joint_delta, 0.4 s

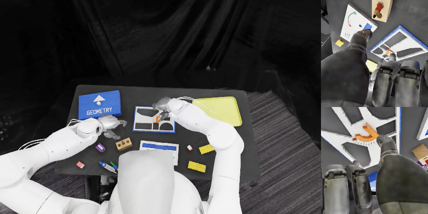R joints 92 -17 -36 61 -79 0 4, 548 -27 66, -5 12 -99, -91 -41 0, 64, tips -53 -61 202, -52 -136 201, -22 -77 99, -3 -78 93, 16 -85 82. L joints 130 -58 -64 110 -81 -3 2, 409 191 154, -6 -20 -98, 96 -29 0, 59, tips -55 59 200, -56 128 199, -28 75 100, -8 77 94, 9 86 86. Camera 78 -28 1154, 43 -1 -90, -1 -100 0

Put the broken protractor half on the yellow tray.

R482505495482495489514503t500499500i500500500 L500500500500500500500502t500500500i500500500r500500500
